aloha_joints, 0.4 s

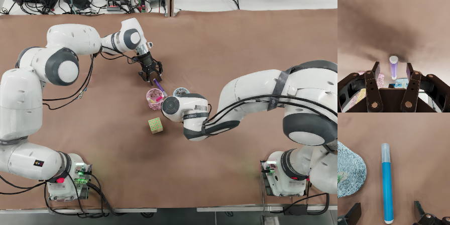R joints 63 27 2 -121 -26 141 136, 248 -45 12, 17 -19 -97, -74 -67 0, 84. L joints -15 54 -20 -82 -20 112 -50, 474 99 19, -57 -36 -74, 55 -84 -1, 52. Camera -95 25 1038, 35 0 -94, -1 -100 -1
[-0.258, 0.935, -0.352, -1.429, -0.343, 1.959, -0.880, 0.62, 1.101, 0.478, 0.042, -2.118, -0.451, 2.454, 2.380, 0.99]

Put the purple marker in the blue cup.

[-0.258, 0.935, -0.352, -1.429, -0.343, 1.959, -0.880, 0.00, 1.104, 0.472, 0.040, -2.122, -0.450, 2.452, 2.380, 1.00]
